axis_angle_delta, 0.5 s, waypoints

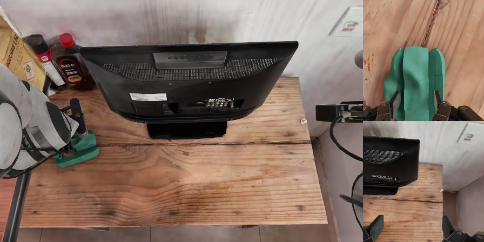R 345 -329 501, 46 -2 -89, 4 -100 4, 89. L 430 350 77, -1 0 -100, -94 -33 1, 56. Camera 120 -20 975, 40 0 -92, -1 -100 0

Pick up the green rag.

left position: 0.2 0.1 -2.5; rotation: 0.09 -0.02 1.00 0.4; gripper: 4.9
